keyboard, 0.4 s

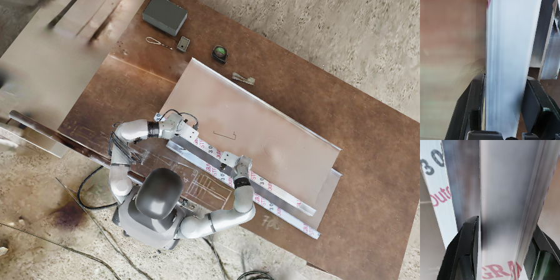R 346 1256 174, 15 99 4, 49 -11 86, 30. L 86 1267 329, 17 99 3, -51 11 -86, 29. Camera 1363, 17 96 22, 99 -17 0

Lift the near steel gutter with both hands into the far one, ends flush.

R> d18 f8 s11 x30 L> d19 f9 s11 x29
